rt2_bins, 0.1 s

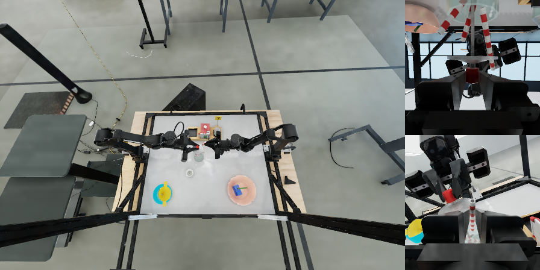R 37 0 185, 8 99 -7, 94 -10 -33, 7. L 6 51 207, -3 -94 -33, 100 -3 -1, 18. Camera -295 0 1026, 42 2 -91, 0 -100 -3

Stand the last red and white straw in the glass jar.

0 127 130 125 128 128 128 255 128 128 128 128 128 128 255
